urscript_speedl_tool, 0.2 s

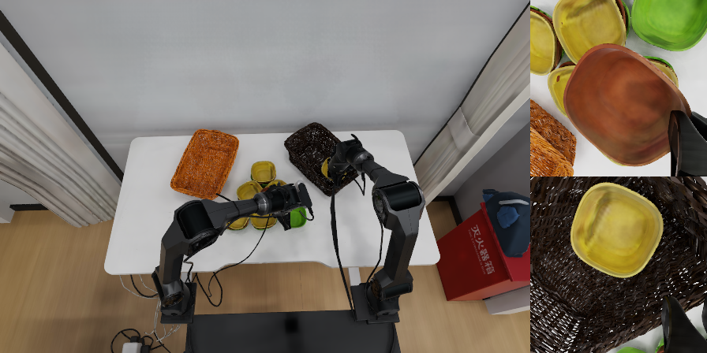R 232 1002 593, -5 98 21, -5 21 -98, 21. L 33 977 436, -9 96 26, 33 28 -90, 4. Camera 1152, -1 87 50, 100 1 0

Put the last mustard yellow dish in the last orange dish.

speedl(in_tool([0.060, -0.038, 0.112, -0.06, 0.06, 0.38]), a=5) # right
rq_move(201) # right
speedl(in_tool([0.166, 0.108, 0.122, 0.08, 0.01, 0.14]), a=5) # left
rq_move(255) # left
